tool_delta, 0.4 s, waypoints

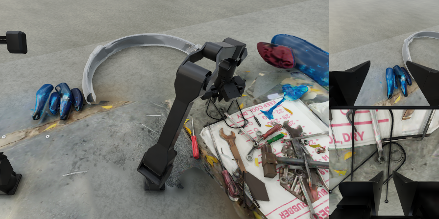R 218 645 569, -1 100 -2, -94 -2 -34, 21. L -496 406 581, -2 67 74, 100 1 2, 86. Camera 674, 1 78 62, 100 -1 0

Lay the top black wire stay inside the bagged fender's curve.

R500501500499500500500 L500500500500500500501
